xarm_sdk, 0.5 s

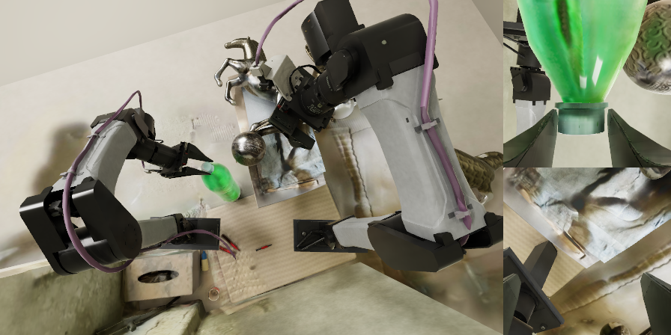R 256 -91 504, 6 33 -94, 89 -45 -10, 87. L 186 150 371, -16 -66 -74, 99 -10 -13, 35. Camera 73 10 962, 19 2 -98, 2 -100 -1
right.set_servo_cartesian([255.6, -91.2, 503.9, -173.7, -18.9, 61.2])
right.set_gripper_position(846)
left.set_servo_cartesian([186.2, 149.8, 370.9, -170.1, 41.6, 91.1])
left.set_gripper_position(345)

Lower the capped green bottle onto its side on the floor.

right.set_servo_cartesian([255.5, -91.2, 503.7, -173.7, -18.8, 61.2])
right.set_gripper_position(848)
left.set_servo_cartesian([192.7, 240.6, 350.3, -175.2, 35.9, 83.0])
left.set_gripper_position(0)
